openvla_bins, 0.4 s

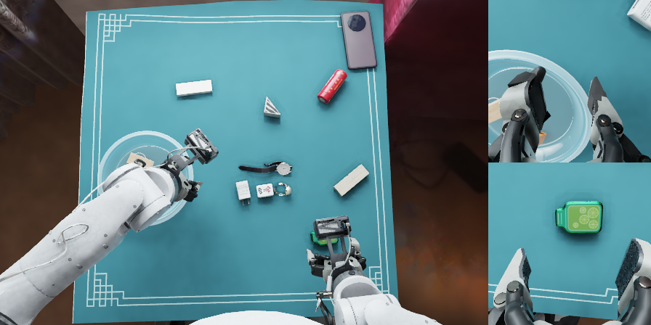R 193 197 898, -7 -28 96, 99 -14 3, 92. L -123 33 915, 25 -11 96, 66 74 -8, 40. Camera 992, 0 -15 -99

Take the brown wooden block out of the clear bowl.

128 128 128 128 128 128 198 81 121 128 131 127 89 85
